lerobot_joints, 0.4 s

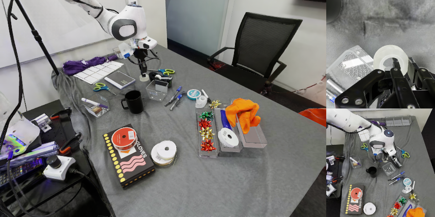R joints 7 32 -5 -108 6 139 14, 631 27 116, -3 2 -100, 30 95 1, 19. Camera 261 -728 607, 40 62 -68, 81 -59 -6
{"j1.pos": 7.1, "j2.pos": 31.8, "j3.pos": -5.3, "j4.pos": -107.5, "j5.pos": 5.7, "j6.pos": 138.7, "j7.pos": 14.2, "grip.pos": 21}

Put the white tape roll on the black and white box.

{"j1.pos": 19.9, "j2.pos": 29.2, "j3.pos": -3.9, "j4.pos": -115.5, "j5.pos": 3.1, "j6.pos": 145.7, "j7.pos": 30.2, "grip.pos": 0}
